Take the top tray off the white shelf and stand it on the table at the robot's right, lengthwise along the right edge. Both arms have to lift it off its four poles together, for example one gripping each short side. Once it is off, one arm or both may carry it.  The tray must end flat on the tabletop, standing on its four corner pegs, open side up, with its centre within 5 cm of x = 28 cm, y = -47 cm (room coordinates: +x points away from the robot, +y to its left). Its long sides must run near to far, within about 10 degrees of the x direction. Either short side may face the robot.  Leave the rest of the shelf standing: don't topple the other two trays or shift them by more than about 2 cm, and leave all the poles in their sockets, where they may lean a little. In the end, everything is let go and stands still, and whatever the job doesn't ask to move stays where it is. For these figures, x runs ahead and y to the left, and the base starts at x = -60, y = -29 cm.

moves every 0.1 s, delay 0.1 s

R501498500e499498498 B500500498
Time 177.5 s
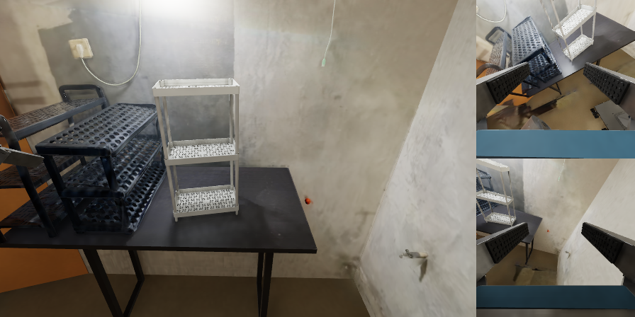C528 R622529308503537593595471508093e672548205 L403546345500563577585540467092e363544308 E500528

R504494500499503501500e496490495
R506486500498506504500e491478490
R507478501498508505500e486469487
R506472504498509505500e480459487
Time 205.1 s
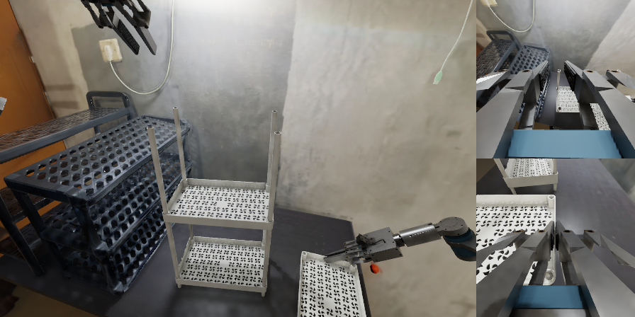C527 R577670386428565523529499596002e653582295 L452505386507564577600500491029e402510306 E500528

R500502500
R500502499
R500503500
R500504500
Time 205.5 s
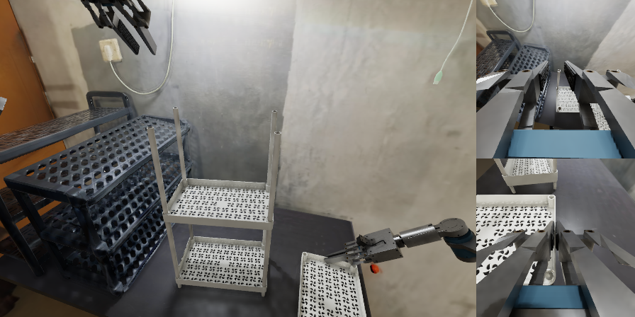C527 R577671386428565523529499596002e652583295 L452505386507564577600500491029e402510306 E500528

R500502500
R500502500
R500503500
R500500500
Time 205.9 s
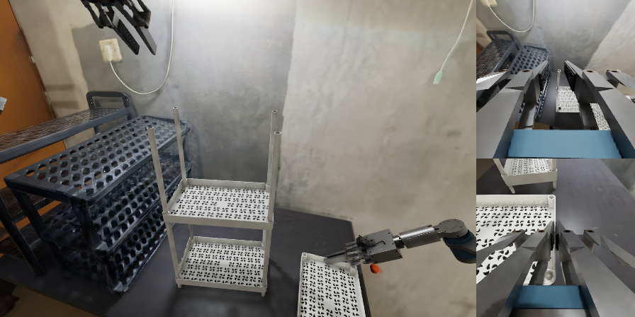C527 R577671386427565522529500596002e652583295 L452505386507564577600500491029e402510306 E500528

R500500500
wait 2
R500501500500500500515
R500501500500500500515
R500500500500500500512
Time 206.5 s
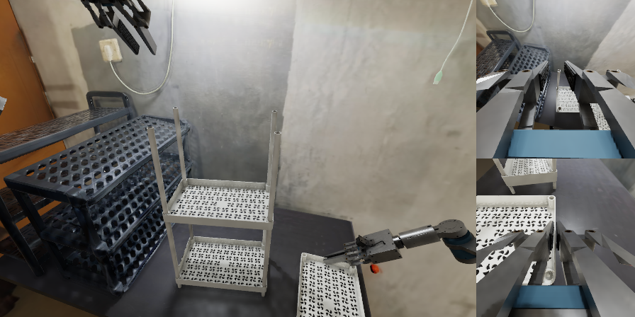C527 R577671386427565523529500596009e652583295 L452505386507564577600500491029e402510306 E500528

hold
hold
hold
hold
R500493500500500500515
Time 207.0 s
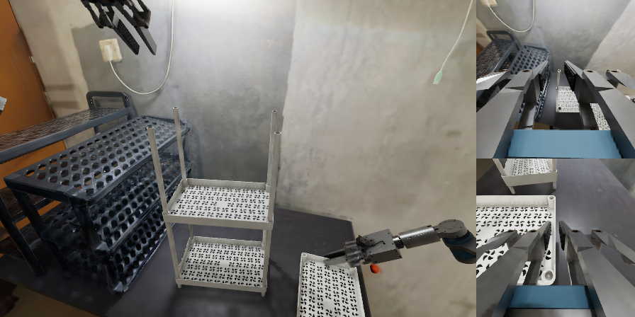C527 R577671386427565523529500596015e652582295 L452505386507564577600500491029e402510306 E500528

R500485500500500500515
R504472499500500500509
R509463498
R512460498
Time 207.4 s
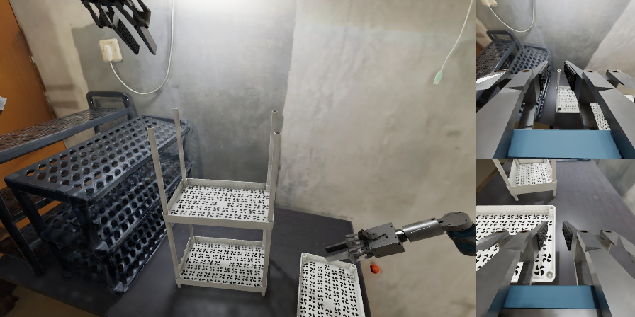C527 R578660386427564523530500596029e655577293 L452505386507564577600500491029e402510306 E500528

R514460497
R512465497
R510469498
R506483499
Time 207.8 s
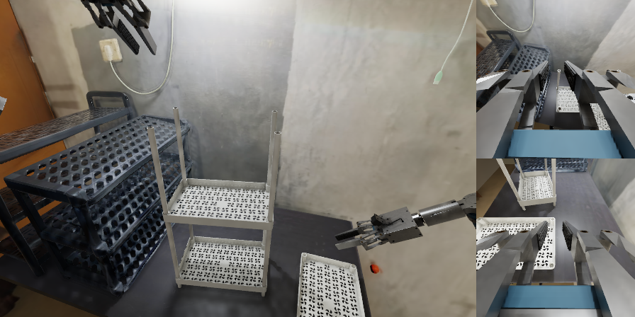C527 R582646385427564523530500596029e659571290 L452505386507564577600500491029e402510306 E500528

R502496500
hold
hold
hold
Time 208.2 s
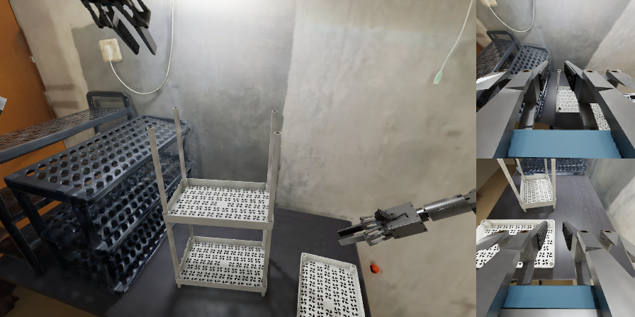C527 R583643385427564523529499596029e660569289 L452505386507564577600500491029e402510306 E500528

hold
hold
hold
hold
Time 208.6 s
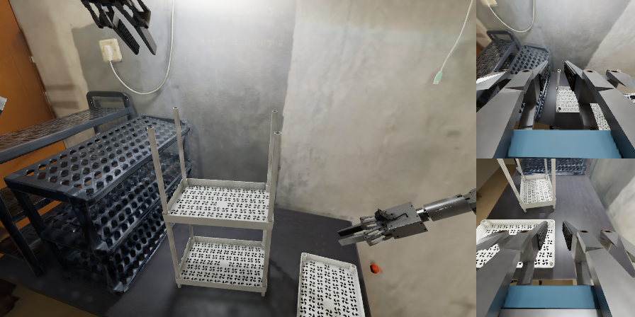C527 R583643385427564523529499596029e660569289 L452505386507564577600500491029e402510306 E500528

hold
hold
hold
hold
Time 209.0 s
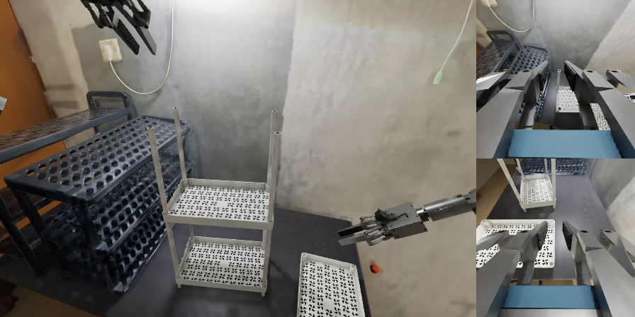C527 R583643385427564523529499596029e660569289 L452505386507564577600500491029e402510306 E500528

hold
hold
hold
hold
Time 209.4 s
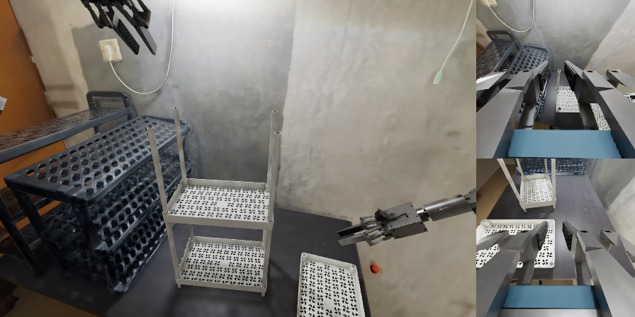C527 R583643385427564523529499596029e660569289 L452505386507564577600500491029e402510306 E500528

done
